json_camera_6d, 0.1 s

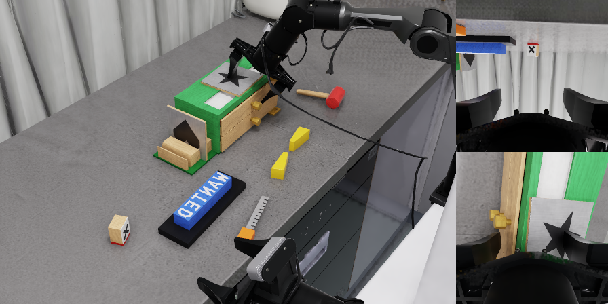R 47 -151 1299, -41 57 71, -80 -60 2, 89. L -5 177 894, -78 -28 56, -61 52 -59, 89. Camera 806, 0 -78 -63
{"right": {"position": [0.047, -0.151, 1.299], "rotation": [-0.443, 0.558, -0.702, -0.797, -0.604, 0.022], "gripper": 0.089}, "left": {"position": [-0.005, 0.177, 0.894], "rotation": [0.126, 0.806, 0.578, -0.614, 0.521, -0.593], "gripper": 0.089}}

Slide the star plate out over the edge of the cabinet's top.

{"right": {"position": [0.073, -0.123, 1.302], "rotation": [-0.452, 0.557, -0.697, -0.843, -0.523, 0.129], "gripper": 0.089}, "left": {"position": [-0.005, 0.177, 0.894], "rotation": [0.126, 0.806, 0.579, -0.614, 0.521, -0.593], "gripper": 0.089}}
